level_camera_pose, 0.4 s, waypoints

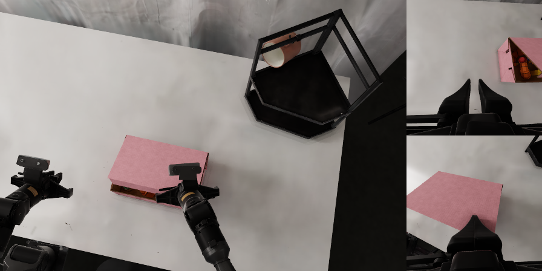R -55 1095 171, -21 87 44, 98 17 13, 0. L -413 1099 199, 15 84 52, 97 -3 -23, 19. Camera 1272, 0 96 28, 100 0 0
R486774293479587544598517513000 L397775300515584552597497477019

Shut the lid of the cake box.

R486779290480589541598516513000 L396778298514587548596500473020
